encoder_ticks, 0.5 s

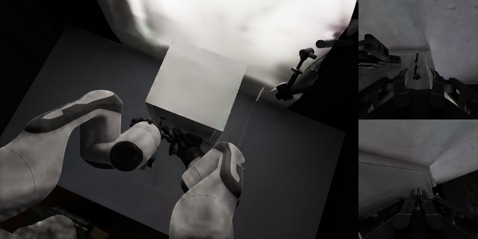R joints 33 18 -12 -143 136 132 -9, 485 14 94, 51 71 -48, -69 67 26, 1. L joints 2 0 -19 -149 58 169 61, 471 78 155, 44 5 -90, -4 100 4, 43. Camera 305 -75 1084, 22 10 -97, 41 -91 0
2419,2254,1909,422,3597,3547,1944,1,2074,2049,1837,347,2707,3966,2747,43

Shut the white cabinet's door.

2420,2274,1912,441,3595,3556,1955,0,2078,2093,1842,371,2751,3985,2705,43
